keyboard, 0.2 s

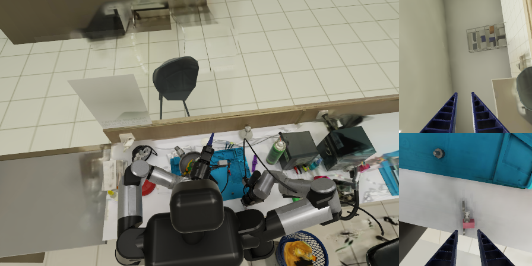R 236 1264 280, -15 99 -5, 94 16 31, 28. L 42 963 549, 37 -13 92, -11 98 19, 21. Camera 1323, -2 86 51, 100 2 0

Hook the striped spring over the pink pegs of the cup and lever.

R> d1 L> f1 x1
